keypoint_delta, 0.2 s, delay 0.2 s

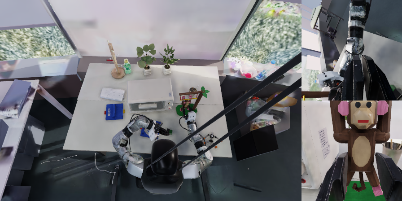R 235 1020 493, -17 -9 98, 99 1 17, 32. L 88 917 270, 88 37 -31, -47 78 -41, 0. Camera 1137, -1 88 47, 100 1 0

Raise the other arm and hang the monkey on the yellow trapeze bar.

R501509501532501506470501495 L500500500501500500501500500
